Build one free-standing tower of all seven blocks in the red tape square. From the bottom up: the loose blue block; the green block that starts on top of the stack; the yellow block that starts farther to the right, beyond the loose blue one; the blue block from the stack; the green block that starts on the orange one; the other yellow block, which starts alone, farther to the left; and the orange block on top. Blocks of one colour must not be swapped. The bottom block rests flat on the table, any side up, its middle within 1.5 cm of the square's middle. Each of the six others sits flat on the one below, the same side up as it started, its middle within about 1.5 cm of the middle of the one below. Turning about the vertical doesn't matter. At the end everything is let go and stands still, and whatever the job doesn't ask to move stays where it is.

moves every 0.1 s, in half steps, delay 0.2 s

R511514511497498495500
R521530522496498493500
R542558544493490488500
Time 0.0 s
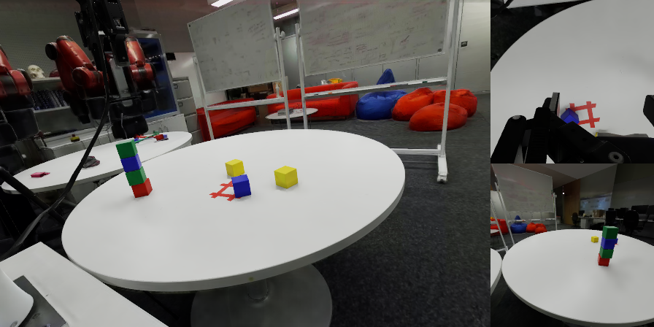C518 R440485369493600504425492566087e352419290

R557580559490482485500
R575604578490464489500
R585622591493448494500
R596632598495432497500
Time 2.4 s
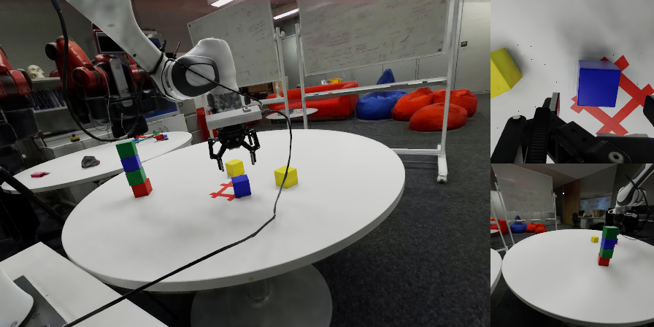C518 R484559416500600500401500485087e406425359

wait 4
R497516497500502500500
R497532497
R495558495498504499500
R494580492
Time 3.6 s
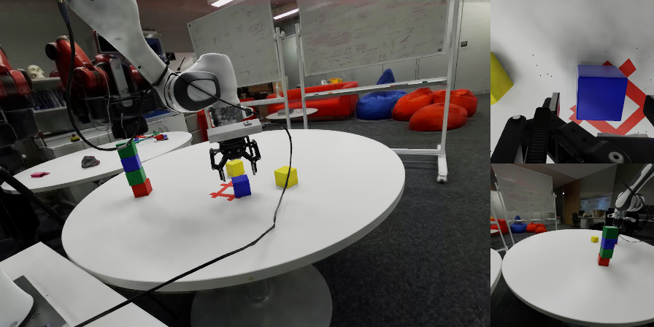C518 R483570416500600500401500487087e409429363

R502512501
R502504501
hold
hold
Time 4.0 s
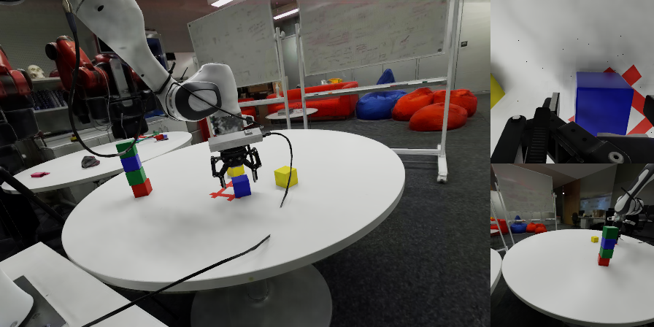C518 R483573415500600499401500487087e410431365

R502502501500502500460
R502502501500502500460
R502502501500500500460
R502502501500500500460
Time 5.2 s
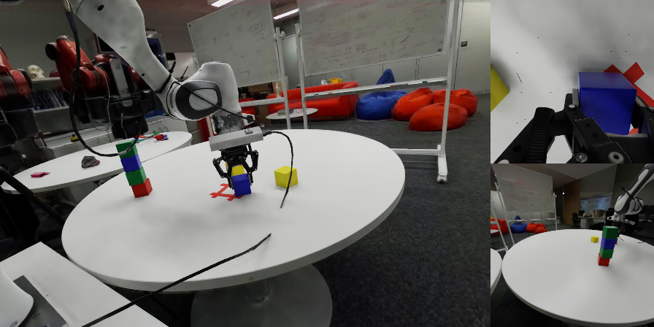C518 R484571417501600501400501492050e409430365

R459452520497572503490
R453462523497578503490
R448484525497574503490
R448500525497566503490
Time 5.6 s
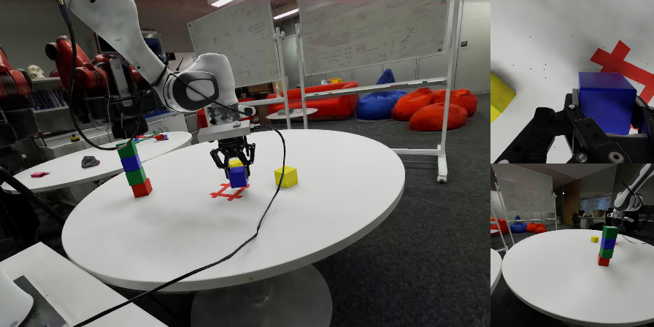C518 R482566421501600501403501523050e406429365

R457520513497546503490
R468538502495528503490
R484538492496516501490
R494532490496510499490
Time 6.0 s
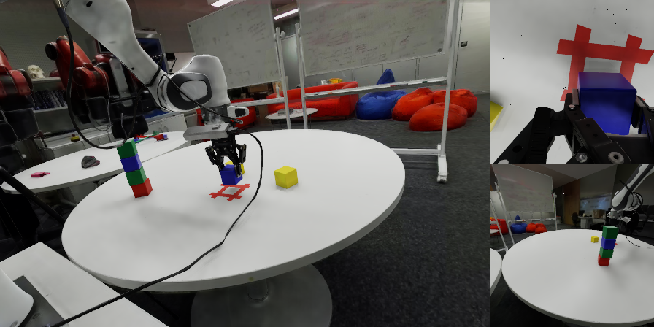C518 R475568425499600501411499546050e404429367

R497516495496508499490
R496504499498506499490
R498496501
R497492503
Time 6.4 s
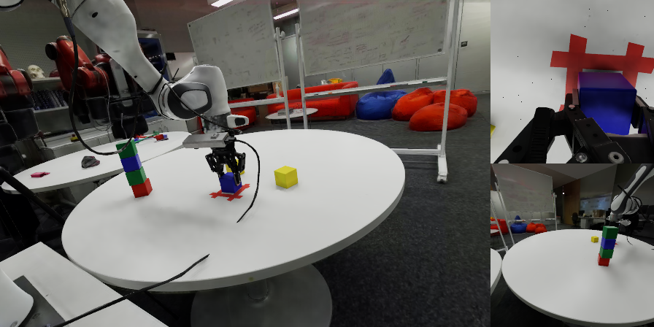C518 R475572424499600500412499548050e404431369

R497492503
R498492501
R498494501
R496494499
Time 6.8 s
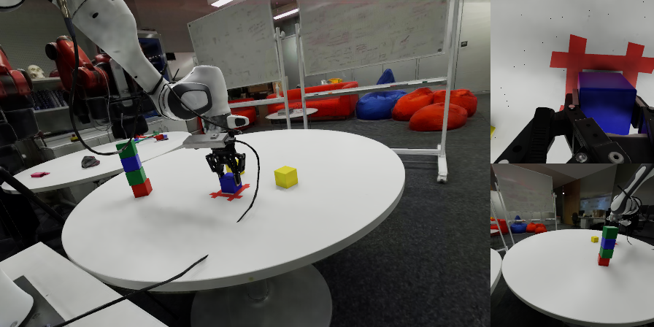C518 R475572424499600500413499549050e404431369

R497494497
R499494496
R499496496
R499496496
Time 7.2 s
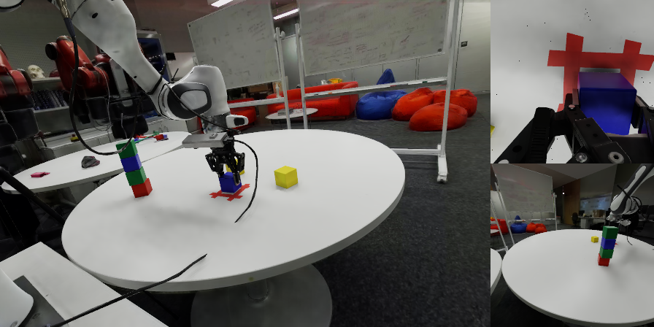C518 R475572425500600500413500550050e404431370

R497496495
R497496497
R497498497
R495498497
R495500497
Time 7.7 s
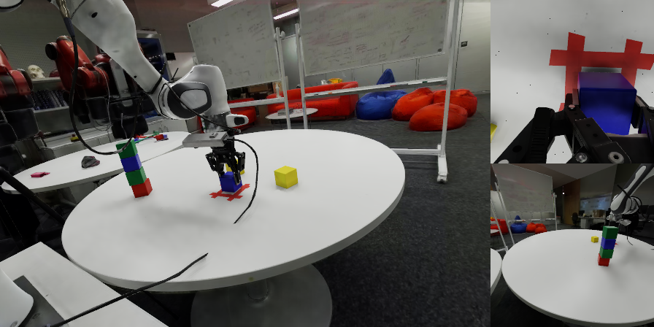C518 R475572425500600500413500550050e404431369

R495500495
R495500495
R497500497
hold
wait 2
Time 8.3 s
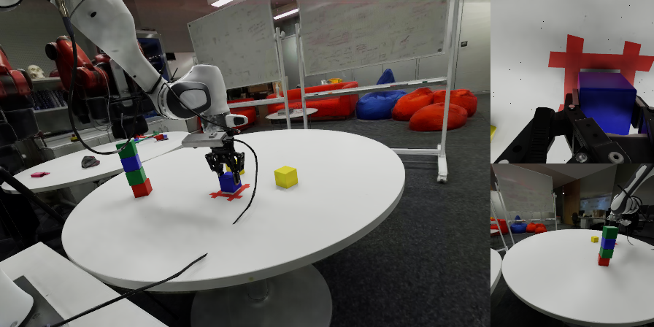C518 R474572424499600500413500550050e404431369

hold
R500504500
R498506499
R498508499
R500512500
R501510502
R501508502
R503508505501498498537
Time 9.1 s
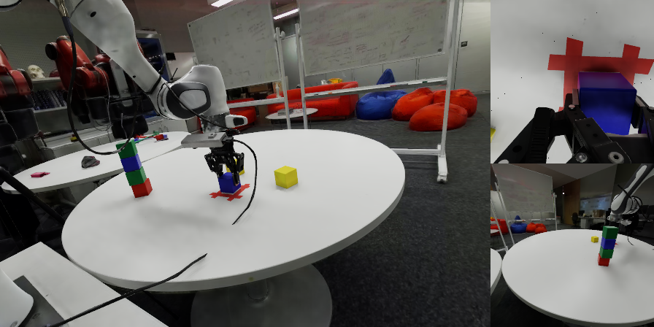C518 R474572423499600499413500550050e404431369

R503508505501498498537
R503508505501498498537
R503508505501500498530
R503490503501500498522
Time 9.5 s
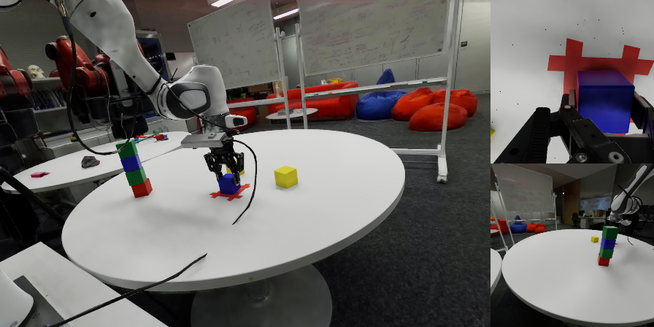C518 R474572423499600499413500550065e404431369

R505470503501500498512
R501438504
R495408505
R463384509500496500500
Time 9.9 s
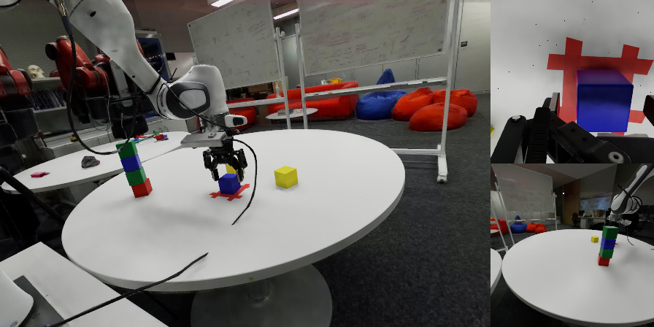C518 R474570424500600499413500549087e402429368

R432372513499490502500
R394372515499478502500
R369376517499468502500
R355382517499458502500
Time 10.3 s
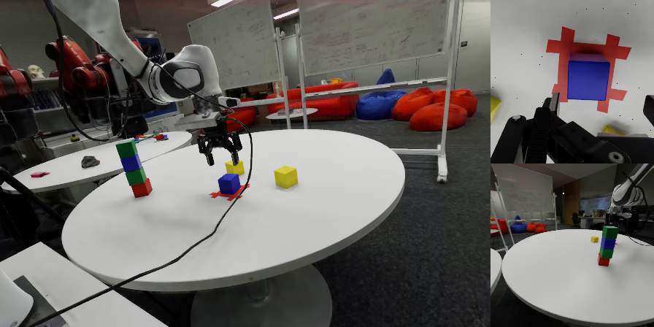C518 R469554428501600500410501543087e397423360

R351388516499450504500
R348394518501444504500
R348400518501440504500
R348406518499440502500
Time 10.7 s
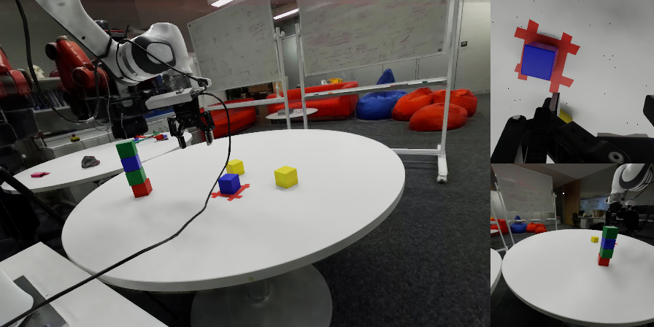C518 R448538434501600499402501521087e389415348

R350410520499440502500
R349416522499448502500
R349420524499454502500
R348432526499468502500
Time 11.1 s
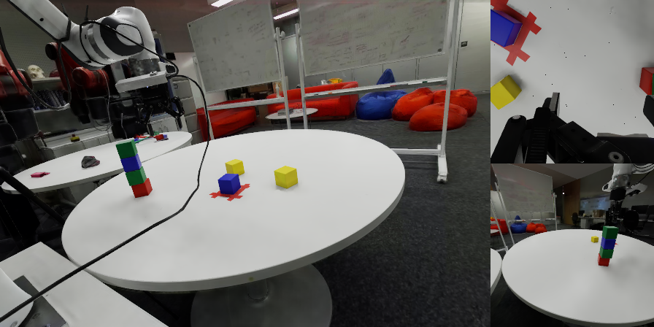C518 R425525440501600500400501492087e383411338

R346440527498478501500
R362470528498488501500
R379494528
R425520519
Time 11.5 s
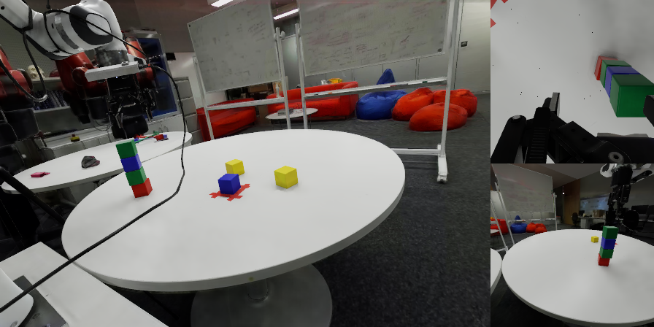C518 R401516444500600501403501477087e379410333

R461536513
R487532509
R499524510
R499512512
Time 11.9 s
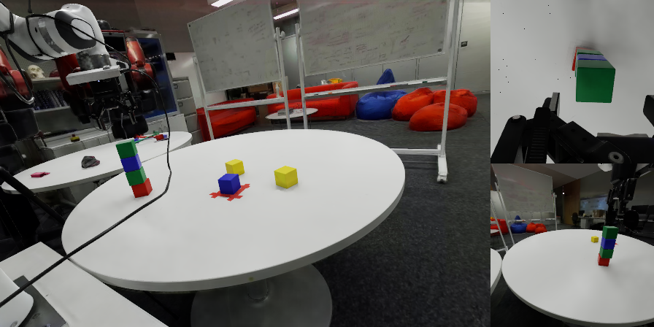C518 R391519445501600499403500475087e377410334

R499506512
R499502512
R499502512
R499502510
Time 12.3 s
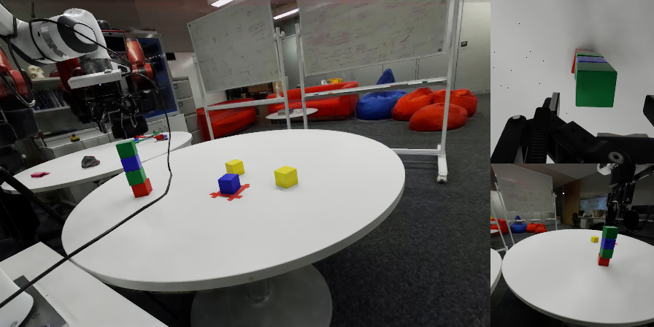C518 R391520446501600499403500475087e377410335

R498502508
R498502506
R499500504
hold
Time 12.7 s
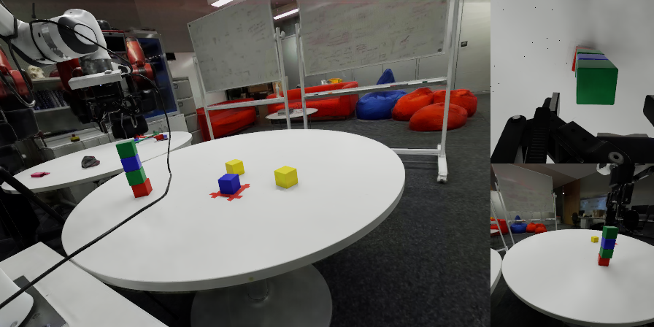C518 R391521446500600500403500476087e377410336

R501498502
hold
hold
hold
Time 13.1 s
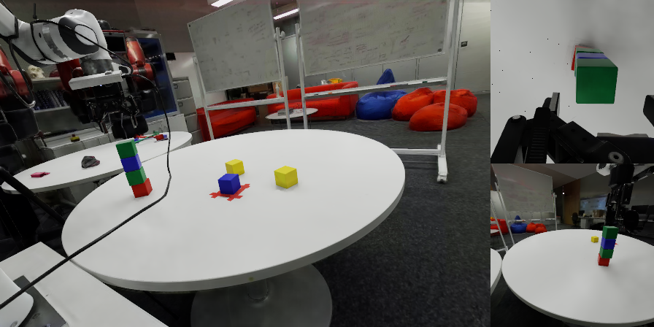C518 R391521447500600500403500477087e377410336

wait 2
R501516498
R501534496500496500500
R502560494
R502580494500494500500
R502578492500494500500
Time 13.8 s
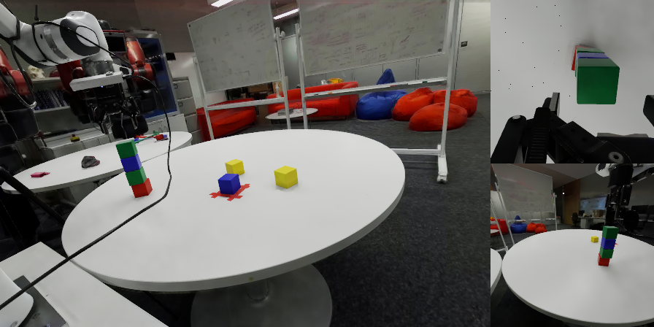C518 R391523447500600500403500477087e378411338

R502564492
R502542492
R502526492
R502512492
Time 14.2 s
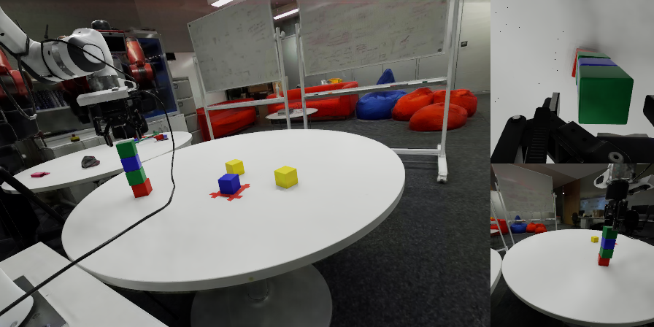C518 R391534447500600498403500476087e378412343

R500506492
R500502492
R500502492
R500502492502496501460
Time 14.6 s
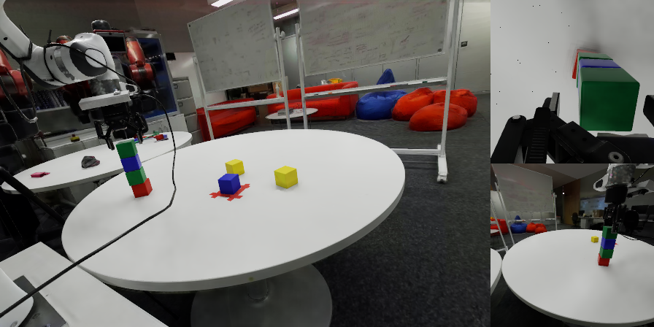C518 R392535447500600499403500476087e378412344

R500504492502496501460
R500502492502496501460
R500500492502498501460
R500498494502498501460
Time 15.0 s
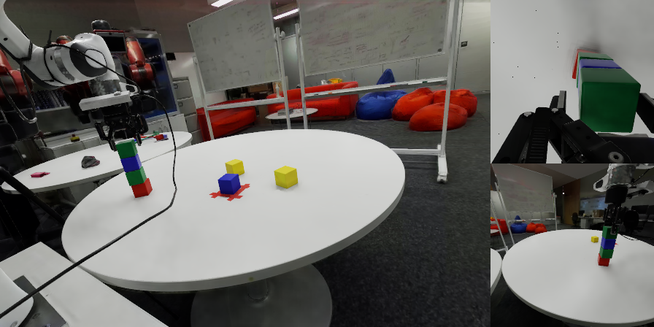C518 R392536447500600499403500475065e378412344

R499494496502500501460
R499480496500500500460
R499468498500500500460
R523452492500502500460
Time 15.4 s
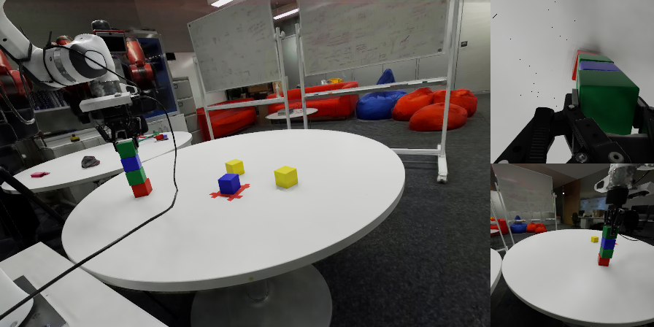C518 R392536446500600500403500474050e378412343

R546442483498506499490
R586452471496516499490
R619466463496524499490
R644490457496538499490
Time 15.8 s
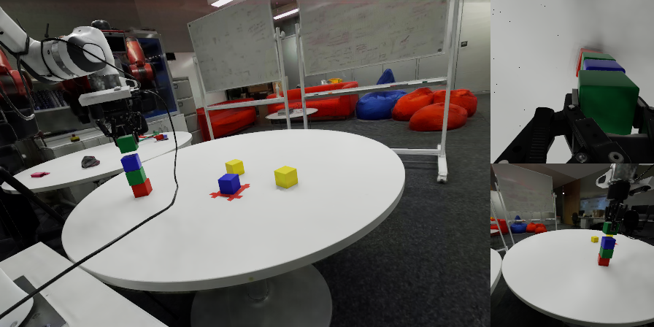C518 R397530446500600502403500477050e379411340

R657508453494548500490
R660524451494558500490
R656534457494566500490
R652544464494570500490
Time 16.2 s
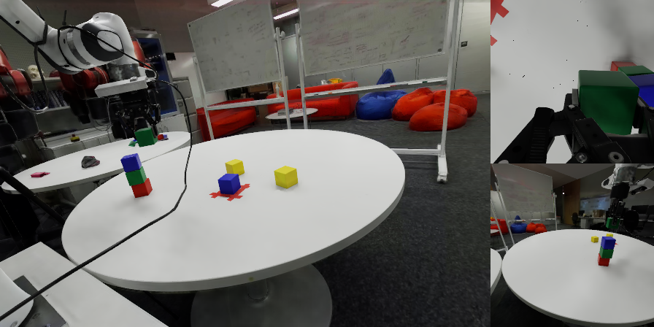C518 R420529438500600502400500497050e382411337

R654552473496570499490
R657560480496564499490
R659566484497558497490
R659574486497546497490
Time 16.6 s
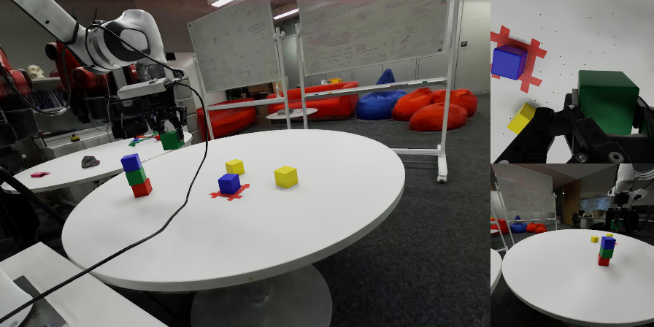C518 R442535430499600501405499530050e387412341

R658582488494534498490
R638588493494520498490
R622592499494510498490
R585588508
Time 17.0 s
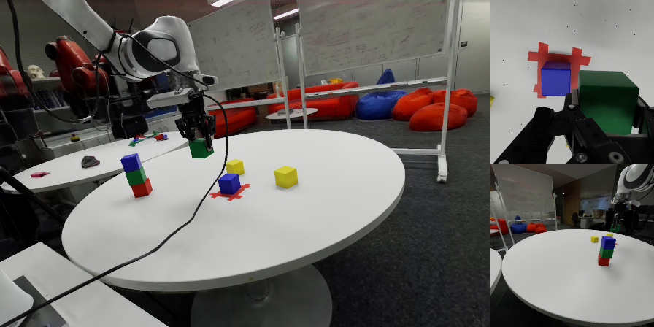C518 R464544424499600501413499548050e394416350

R556582515
R532562519
R517544521
R513526522
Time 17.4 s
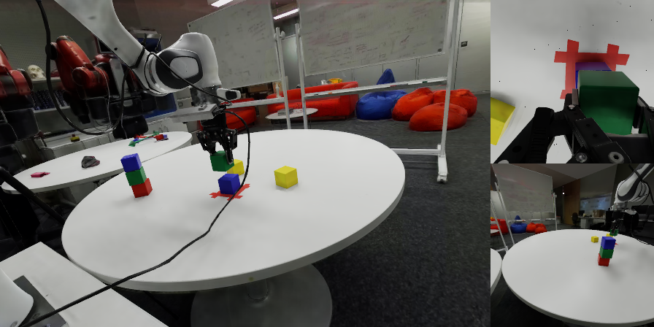C518 R473556422500600500414500550050e399422358

R509514521
R509508519
R510508517
R508508517
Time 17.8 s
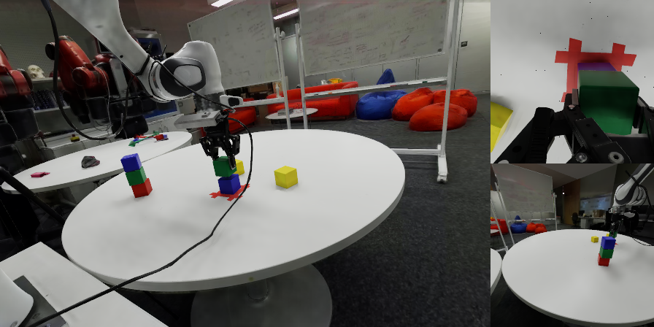C518 R474558422500600500414500550050e401423360

R508508517
R507508514
R506508510
R503506503
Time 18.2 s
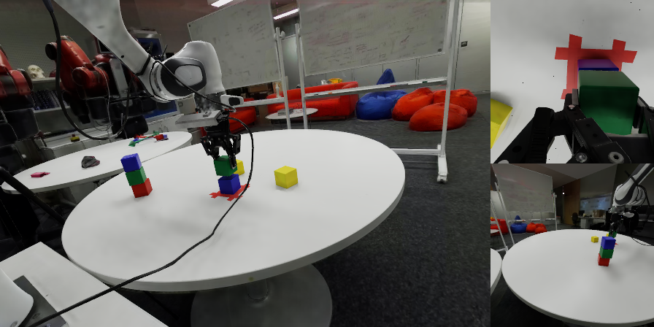C518 R475558424501600500413500550050e401424361

hold
hold
R497496497
R494494498
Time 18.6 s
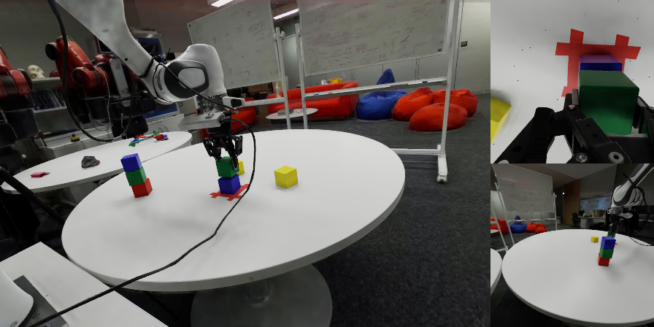C518 R476559425501600500413501550050e402425363

R494496498
R494496498
R495496497
R497496497
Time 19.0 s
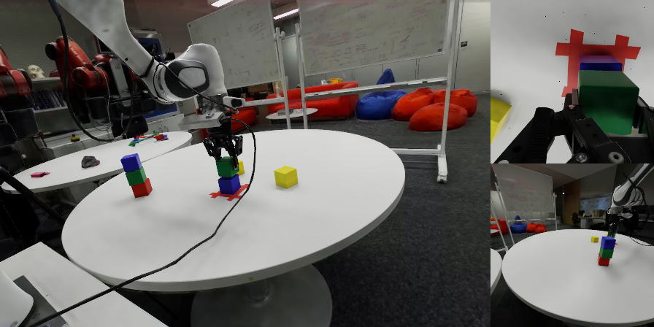C518 R475559425500600499413501550050e402425363

R497496497
R496496499
R496496499
R497496497
R497498497
hold
R497500497
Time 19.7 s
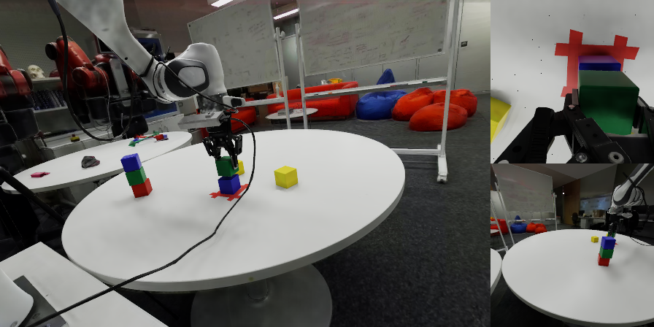C518 R475559425500600499413500550050e402425362

R497502497
hold
hold
hold
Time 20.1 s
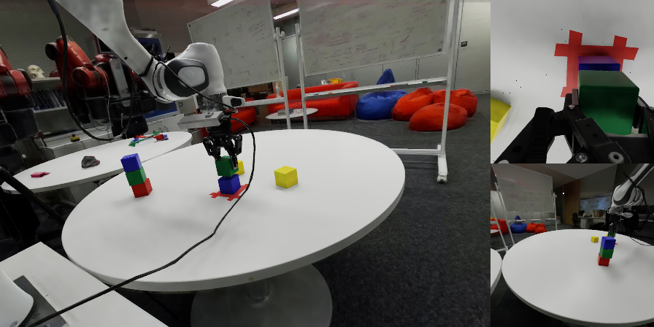C518 R475559424500600499413500550050e402425362

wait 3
R501504502
R501508504
R501512504
R503516503
R505514503
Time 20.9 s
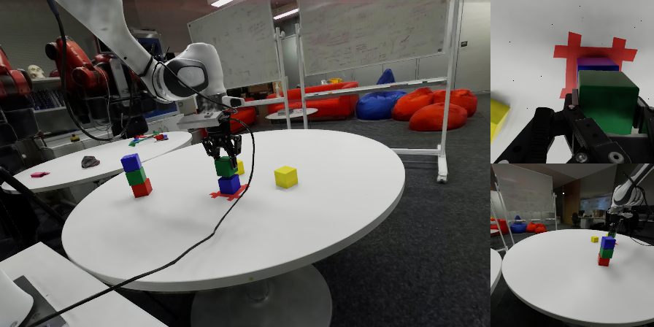C518 R474559424499600499413500550050e402425362

R507514504
R507512504502500499537
R509512506502500499537
R509512506502500499537
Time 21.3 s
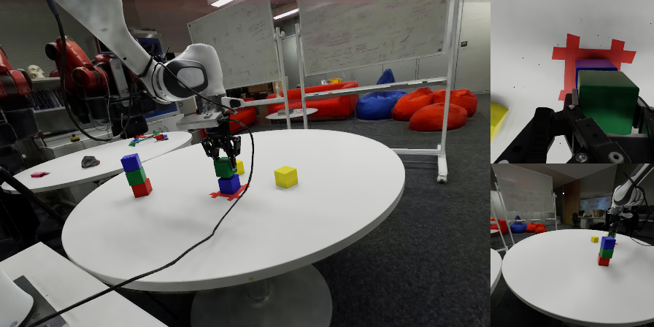C518 R474559424499600499413500550050e402425362

R509512505502500499530
R509492505501500498521
R508474502501498498512
R512440501
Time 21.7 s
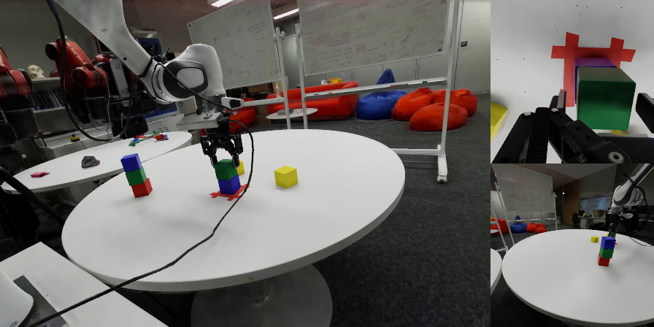C518 R474560425499600500413500550084e402425362

R516410500501500498500
R554400490498514499500
R591404477496526501500
R635436468494544500500
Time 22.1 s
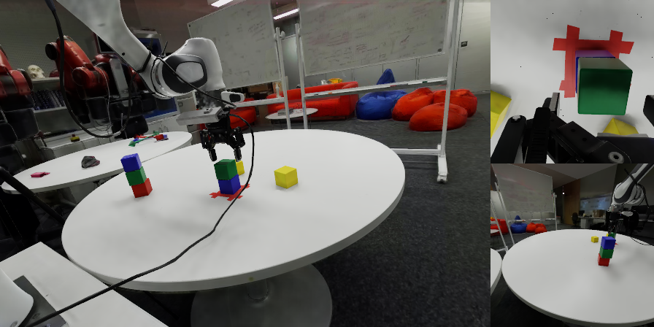C518 R476552426500600502414499551087e402423360

R663468465493558502500
R673508472493560502500
R677540481493556504500
R653570493493538504500
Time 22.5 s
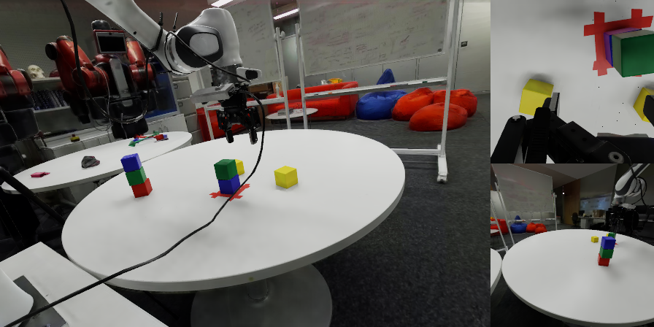C518 R496542420501600503429498571087e406426359

R629588499493522504500
R585586508493510502500
R548574515493504502500
R522544518
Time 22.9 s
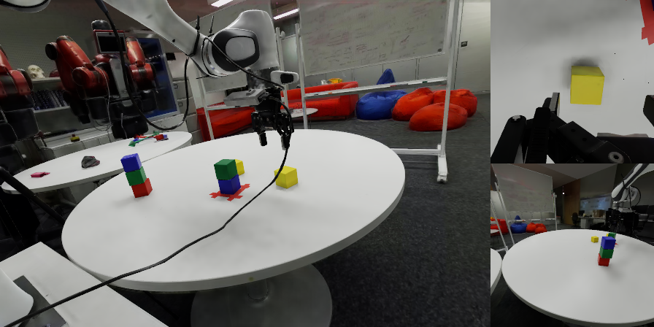C518 R516553417501600502442499581087e417436365

R512518518
R509500515
R508494510
R506496508
